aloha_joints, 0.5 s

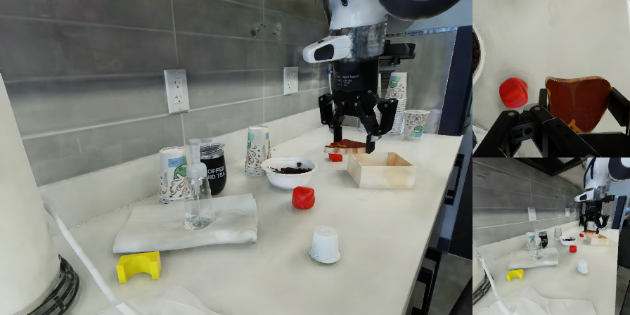R joints 15 -32 -3 -159 -14 125 -70, 345 36 163, 3 -17 -99, -100 -1 -3, 65. Camera 71 535 314, 76 -57 -31, -61 -79 -4
[0.256, -0.566, -0.048, -2.768, -0.245, 2.182, -1.220, 0.73]

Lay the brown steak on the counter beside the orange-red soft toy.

[0.350, -0.097, 0.039, -2.693, -0.309, 2.558, -1.246, 0.29]
